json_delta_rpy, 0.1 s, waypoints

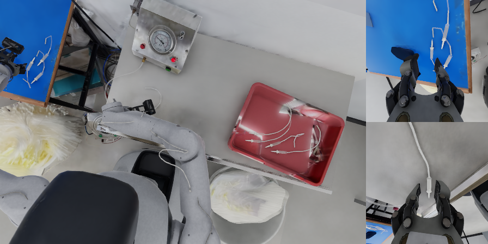R 317 117 25, 10 -12 -99, -83 -56 -1, 36. L 426 698 102, 47 31 -82, -18 -88 -44, 35. Camera 289 -120 1092, 6 1 -100, 25 -97 0

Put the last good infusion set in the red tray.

{"right": {"position": {"x": -5.0, "y": 1.1, "z": -12.5}, "rotation": {"roll": 0.1, "pitch": 0.5, "yaw": -0.1}}, "left": {"position": {"x": -0.5, "y": -0.6, "z": -0.8}, "rotation": {"roll": 0.0, "pitch": -0.2, "yaw": 0.1}, "grip": 0.30}}
